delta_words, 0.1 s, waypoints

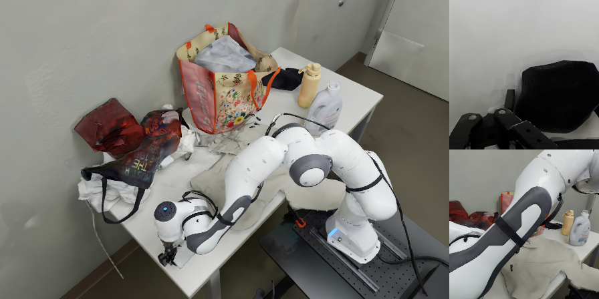R -182 1205 484, 0 100 0, -66 0 -75, 77. Camera 1218, 0 76 65, 100 0 0

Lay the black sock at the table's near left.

R right 2 up 36 away 1 ccw 1 open 11
